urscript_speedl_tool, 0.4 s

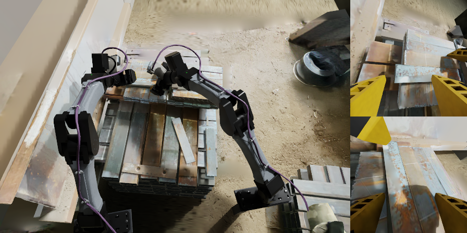R -90 792 665, -67 61 42, 35 -25 90, 93. L -234 763 650, 28 69 67, 94 -33 -5, 82. Camera 889, 0 86 50, 100 0 0

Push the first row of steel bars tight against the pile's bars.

speedl(in_tool([0.000, 0.000, 0.000, 0.00, 0.00, -0.01]), a=5) # right
rq_move(0) # right
speedl(in_tool([-0.006, -0.004, 0.007, 0.01, -0.01, 0.00]), a=5) # left
rq_move(34) # left
